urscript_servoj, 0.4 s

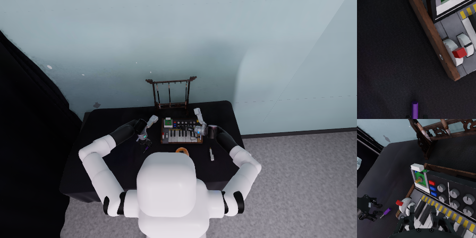R joints 54 36 -70 -68 94 26 17, 565 -36 113, 43 79 -43, 48 -61 -63, 29. L joints -80 40 99 -79 -116 66 29, 461 204 52, 5 -3 -100, -48 -88 0, 24. Camera -148 -30 1257, 57 1 -82, -1 -100 -1
servoj([0.9408, 0.6266, -1.2286, -1.1907, 1.6435, 0.4509, 0.2985]) # right
rq_move(150) # right
servoj([-1.3982, 0.6971, 1.7261, -1.3740, -2.0278, 1.1483, 0.5055]) # left
rq_move(170) # left

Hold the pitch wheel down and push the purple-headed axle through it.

rq_move(148) # right
servoj([-1.4000, 0.6901, 1.7491, -1.3624, -1.9970, 1.1343, 0.4722]) # left
rq_move(171) # left
